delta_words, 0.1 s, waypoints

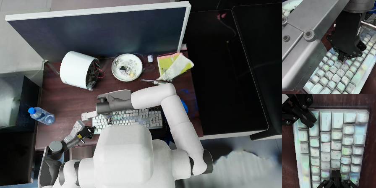R -203 1157 268, -1 100 1, -10 -1 100, 0. L -303 1155 215, 53 65 55, 71 0 -70, 0. Camera 1188, -2 94 35, 100 2 0

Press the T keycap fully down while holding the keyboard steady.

R right 0 tipnear 1 L right 0 tipaway 0
